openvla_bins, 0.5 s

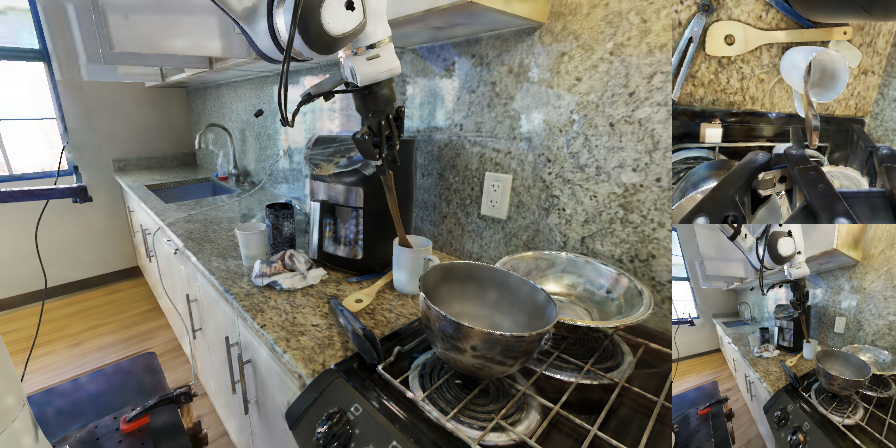R 99 -115 659, 25 79 56, 62 -57 54, 39. Camera 427, -1 -95 -32

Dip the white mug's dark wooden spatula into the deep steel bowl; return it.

133 141 137 128 128 128 114
